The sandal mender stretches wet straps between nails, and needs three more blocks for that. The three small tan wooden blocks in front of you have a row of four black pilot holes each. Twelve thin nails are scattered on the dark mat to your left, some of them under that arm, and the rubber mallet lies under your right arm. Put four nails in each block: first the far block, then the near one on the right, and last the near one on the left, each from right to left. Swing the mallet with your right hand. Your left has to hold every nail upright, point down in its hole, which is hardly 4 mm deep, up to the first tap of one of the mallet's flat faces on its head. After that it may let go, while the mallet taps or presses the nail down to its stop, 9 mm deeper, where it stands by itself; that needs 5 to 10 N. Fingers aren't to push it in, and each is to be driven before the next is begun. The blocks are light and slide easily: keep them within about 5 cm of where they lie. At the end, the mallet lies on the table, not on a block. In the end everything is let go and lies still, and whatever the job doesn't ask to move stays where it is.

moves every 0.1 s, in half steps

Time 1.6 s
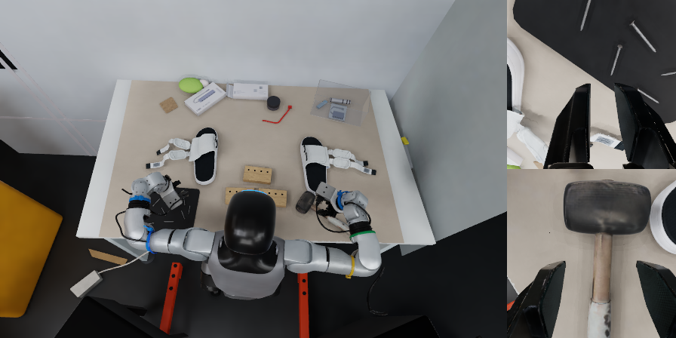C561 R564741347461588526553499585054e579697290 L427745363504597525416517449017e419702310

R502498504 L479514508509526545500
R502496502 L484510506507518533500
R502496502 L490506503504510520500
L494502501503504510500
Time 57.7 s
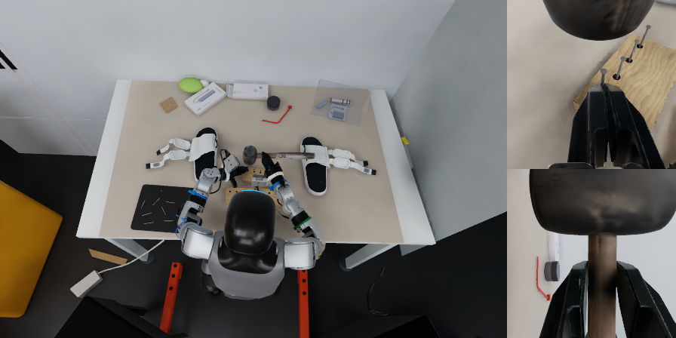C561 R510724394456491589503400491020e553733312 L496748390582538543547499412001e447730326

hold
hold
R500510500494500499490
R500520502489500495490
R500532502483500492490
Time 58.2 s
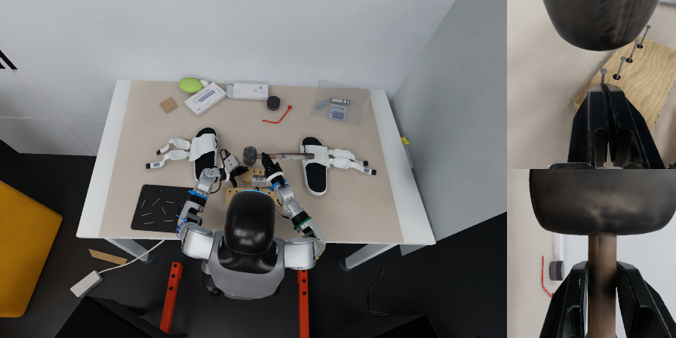C561 R510725394456494589502400494020e554733312 L496748390582538543547499412001e447730326

R500540500479500490490
R502542500477500488490
R502542500475500489490
R500526500483500494490
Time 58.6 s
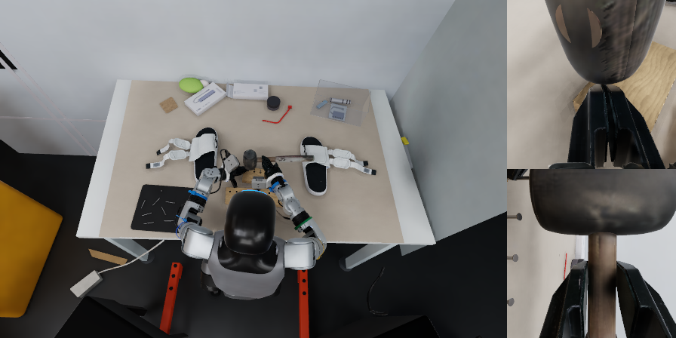C561 R511732394456508589496400507020e554732312 L496749390582538543547499412001e447730326

R500518500489500495490
R500516498494500497490
R500516498494500497490
R500516498494500497490
R500516498494500497490
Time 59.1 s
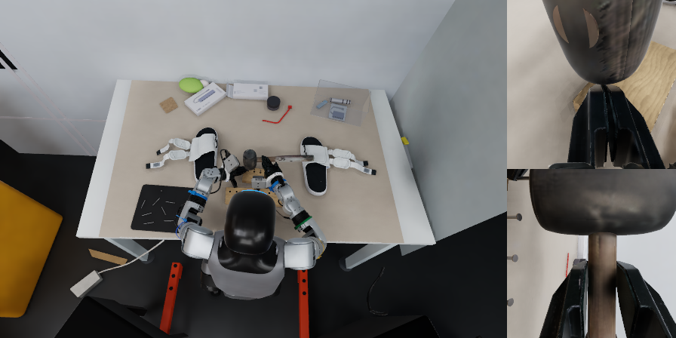C561 R511732394456509589496400508020e554732313 L496749390582538543547499412001e447730326

R500516498
R500514500
R502512500
R502512500
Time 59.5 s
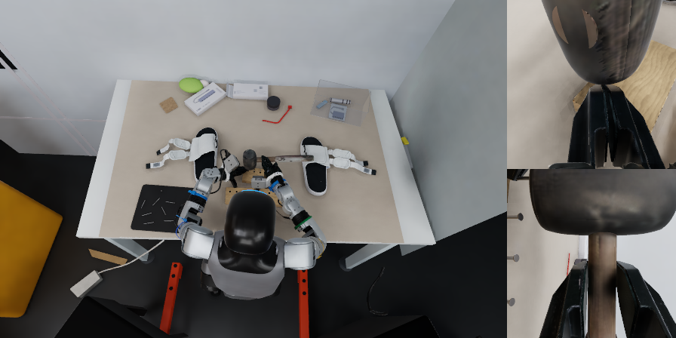C561 R510732394456510589495400509020e554732313 L496749390582538543547498412001e447730326

R502510498
R502510500
R502508500
R502508500
R502506498
R502506498
R502506498
R502508498
R502508498
R502508500
R502506500
R502506500
R502504498
R502504500
hold
R502504500
hold
L500498500500500500516
L500498500500500500516
L500500500500500500512
R496492500
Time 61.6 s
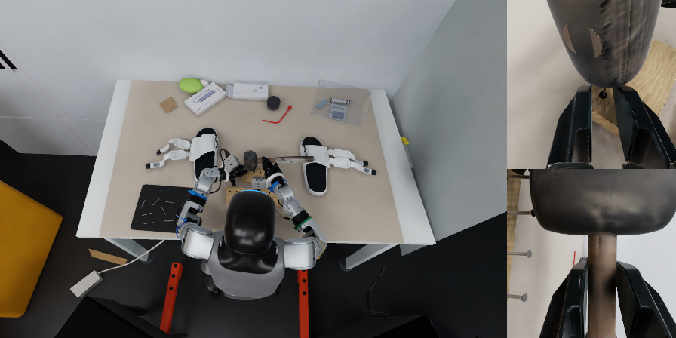C561 R511734394457512589495401511020e554732313 L496749390582538543547499412016e447730326

R496492500
R496492500
R498492500
R498496500 L485496490501500510500
R498500498500498500490 L466490481502500522500
R498510498494498497490 L424478464503500544500
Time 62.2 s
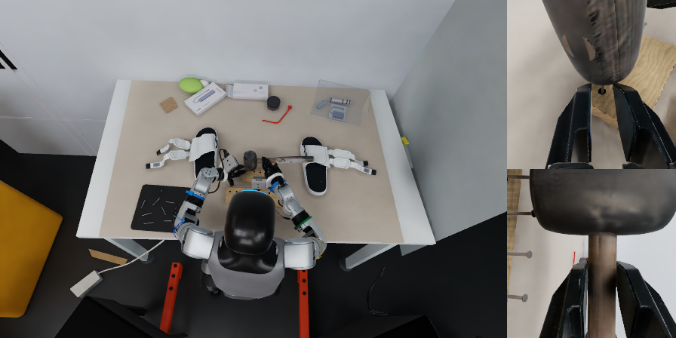C561 R511734394456512589494401511020e554732313 L492746388579543543546505411016e443728325

R500520496487500493490 L388474451498498561500
R502530496483500492490 L365470442495500569500
R503536494481500490490 L363470440491500567500
R503534494483500492490 L359478440487502566500
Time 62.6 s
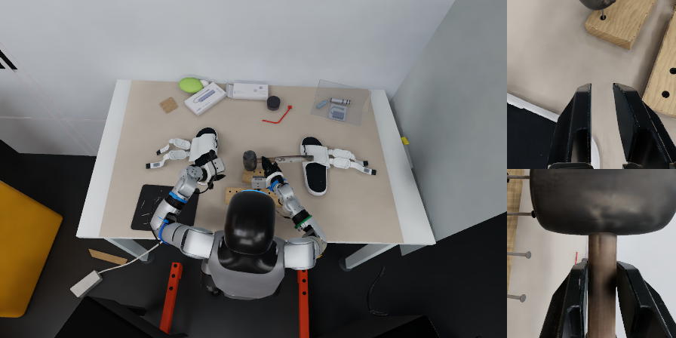C561 R511734394456516589492401514020e554732313 L471739379558570541537522410016e428716321

R505534493485500493490 L357484440486502564500
R505534493485500495490 L353494443484506564500
R505532493487500495490 L352498445485510566500
R504514496496500498490 L354510451483516568500
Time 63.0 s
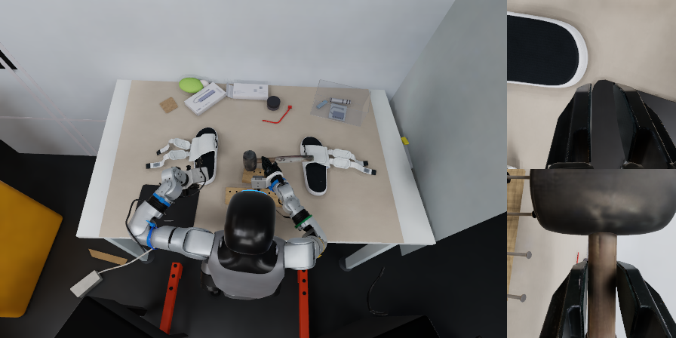C561 R511734394456516588492401514020e555731314 L451738368533590530523523405016e420702314

R502498498506500503490 L354518453481518570500
R500480500517500508490 L371528461481522572500
R500464504525500511490 L382534468482526574500
R498460504525500511490 L411536477483526566500
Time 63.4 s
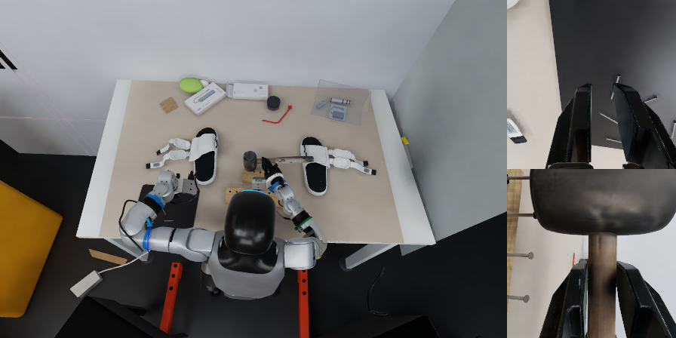C561 R511734394456512589495401510020e555732312 L431743360498599516498516401016e418692309

R498454504523500512490 L429540479480524558500
R498456504519502510490 L450530485485516546500
R496456502517502508490 L462526484486510538500
R494458499515502505490 L469514487493502525500
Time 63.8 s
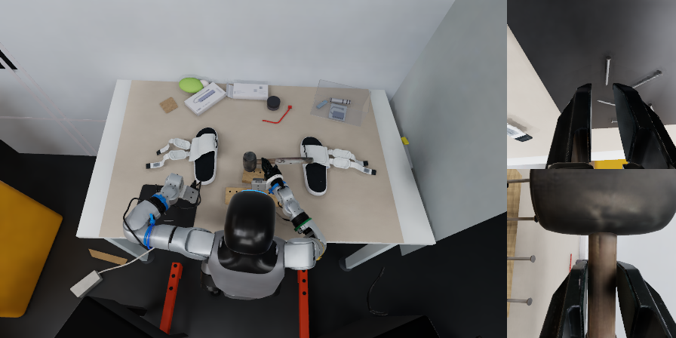C561 R510734393455508589496400507020e554733311 L426749358475596509478504402016e419694313

R491462495510500503490 L473504495497496514500e503490506
R487464489508500503490 L474498497501492510500e502480504
R487466489508500503490 L478498496501492506500
R491466495511502505490 L481502494498492504500
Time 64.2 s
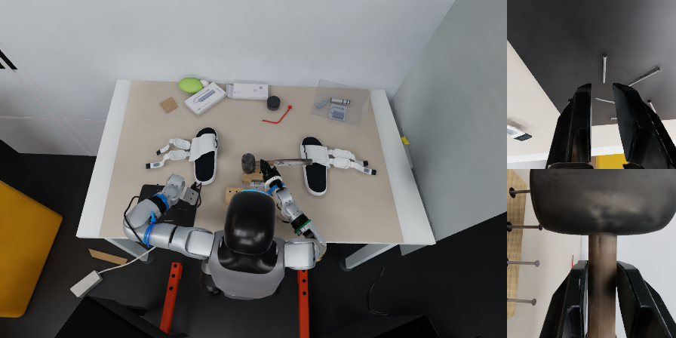C561 R509734391456510589495400509020e554733310 L425750357471595508477502403016e419693313

R492466501511500505490 L480498498501492506500
R494466503511500505490 L484496502503492506500
R496468502511500505490 L488498501502496504500
R496466504513500505490 L492498501
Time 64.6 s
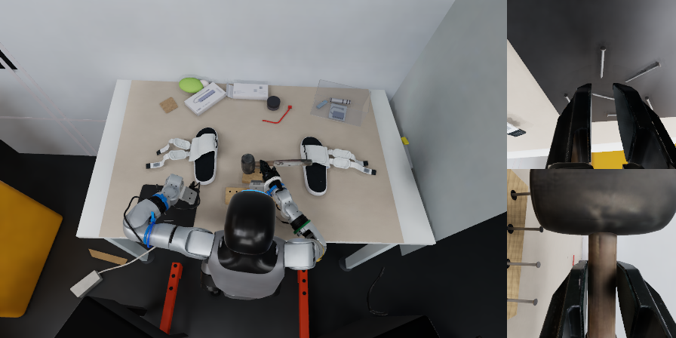C561 R509734390456510589495401509020e554734310 L423749357470595508480502402016e419693313

R496466504513500505490
R498470504511500505490
R498476504508500503490
R500482504506500503490
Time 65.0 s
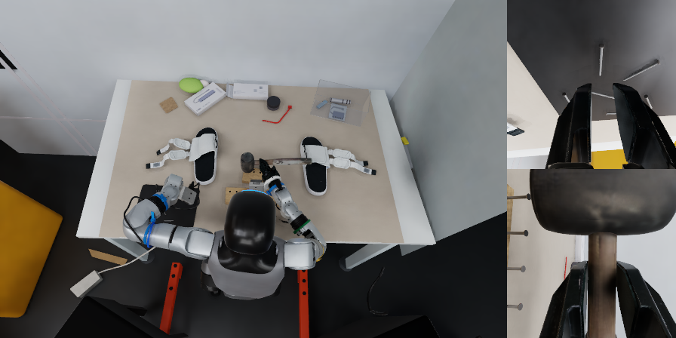C561 R508731390455506589497400505020e554733310 L423749357469595508480502402016e419693313

R500490504
R500496502
hold
hold
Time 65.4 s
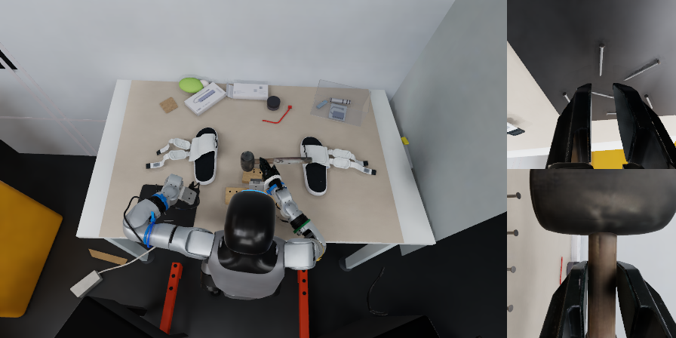C561 R508729391455505589497400504020e554733311 L423749357469595508480502402016e419693313

hold
L502510500
L502518500500498500500
L500526500
L498528500
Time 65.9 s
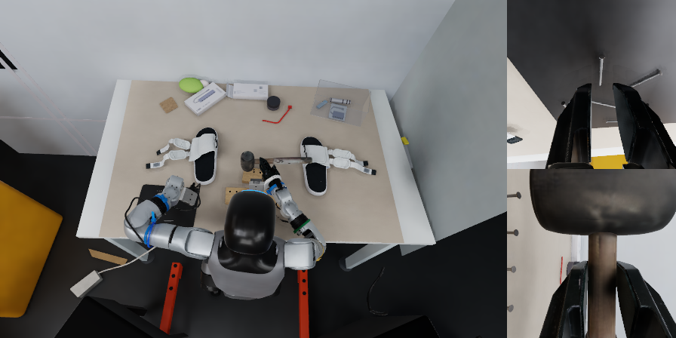C561 R508730391456505589497400504020e554733311 L423752357470595507481502402016e419695314

L498526500
L498524500
L496518500
L498514500
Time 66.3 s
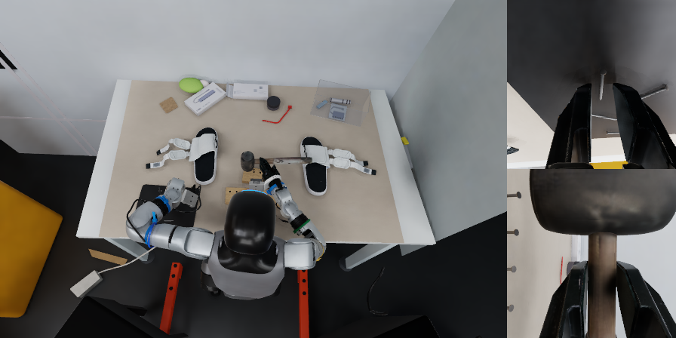C561 R508730391456505589497400504020e554733311 L423756357470595508481502402016e420698314

L498506500
L500504500e501496506
hold
L502504496
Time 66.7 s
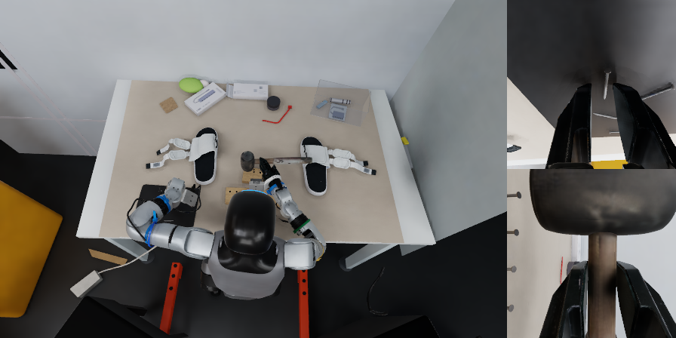C561 R508730391456505589497400504020e554733311 L423756358469595509480503402016e420697315

L501504494
L502502496
hold
hold
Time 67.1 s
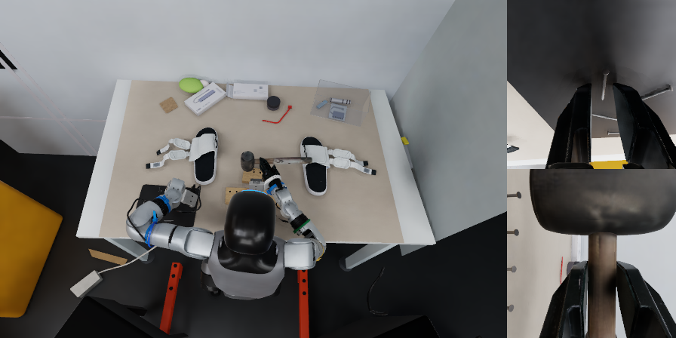C561 R508730391456505589497400504020e554733311 L423756357469595508481503402016e420698314

hold
R504490498502500502490 L500502498500500500484
R508480495506500501490 L502502498500500500484
R524468483511500505490 L502502500500500500494
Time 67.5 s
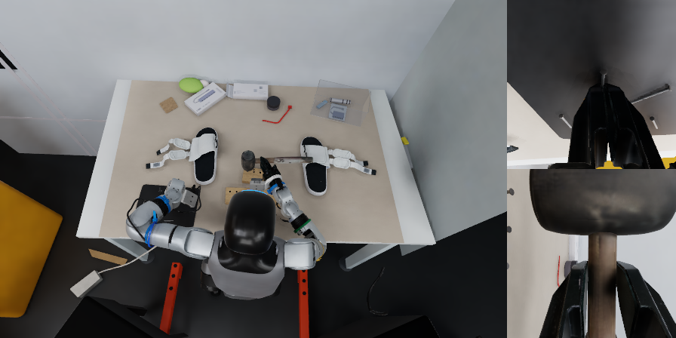C561 R509728390455503590498400502020e555733310 L423756357469595509481503402001e420697314

R539466472515500507490
R550470463513500507490 L502494500497500494500
R554472462513500507490 L504486500495502488500
R554474460513500507490 L520460500489502471500
